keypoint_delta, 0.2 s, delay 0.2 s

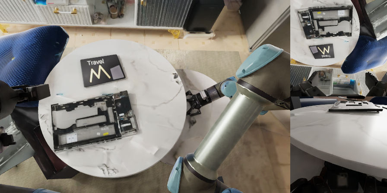R 262 1051 341, -83 46 -31, -35 0 94, 59. L -256 459 185, -9 87 49, -99 -1 -16, 88. Camera 1070, 6 93 36, 100 -7 0

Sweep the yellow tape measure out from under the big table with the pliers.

R508499488512501502527500419
